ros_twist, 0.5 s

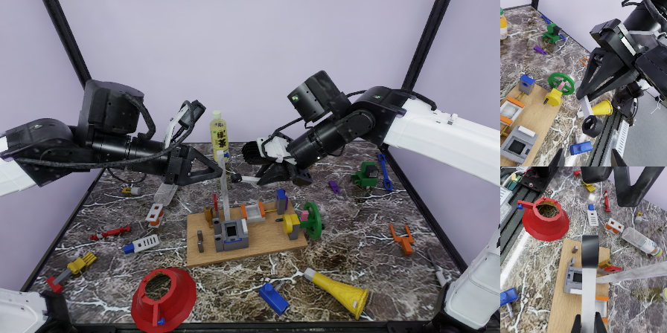R 213 -26 289, 4 73 -69, 92 25 31, 9. L 189 67 336, 22 -87 -45, -77 -43 47, 37. Camera -171 -6 653, 76 1 -65, 0 -100 -1

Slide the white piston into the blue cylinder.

right_twist: {linear: {x: 0.000, y: 0.000, z: 0.000}, angular: {x: 0.00, y: 0.00, z: 0.00}}
right_gripper: {position: 0.000}
left_twist: {linear: {x: 0.009, y: -0.004, z: 0.013}, angular: {x: 0.14, y: 0.71, z: 0.12}}
left_gripper: {position: 0.037}
